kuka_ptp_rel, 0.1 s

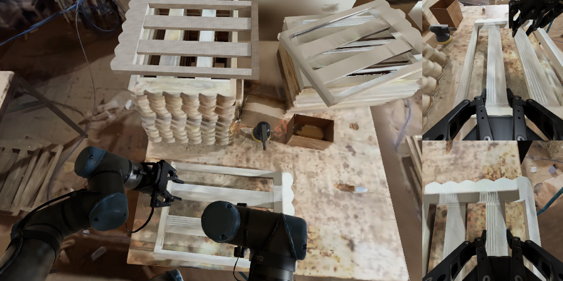R joints -9 -123 -86 -77 87 174, 240 116 54, -1 -29 -96, -100 5 -1, 50. L joints -63 -86 -141 -62 60 124, 354 334 55, -3 -59 -81, -100 5 0, 50. Camera 194 203 829, 40 4 -91, 5 -100 -2

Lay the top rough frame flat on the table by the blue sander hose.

R: PTP_REL {A1 0.02, A2 -0.15, A3 -0.05, A4 0.21, A5 0.00, A6 0.02}
R: GRIP(10.6)
L: PTP_REL {A1 0.05, A2 -0.34, A3 -0.12, A4 0.39, A5 0.00, A6 0.08}
L: GRIP(10.2)
